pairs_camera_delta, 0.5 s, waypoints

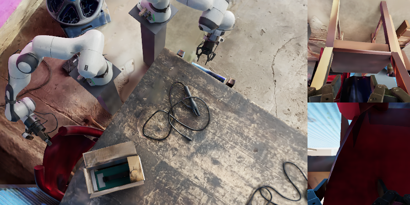R -615 265 2086, 69 71 -14, -2 21 98, 88. L 344 -290 2436, -31 84 44, 92 38 -9, 57. Camera 2015, 0 -23 -97

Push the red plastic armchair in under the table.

R: position x=+36 y=-3 z=+10 rotation rx=+1.2 ry=-1.6 rz=-0.5 | L: position x=+0 y=+0 z=+0 rotation rx=+0.0 ry=+0.1 rz=-0.5 grip=-1
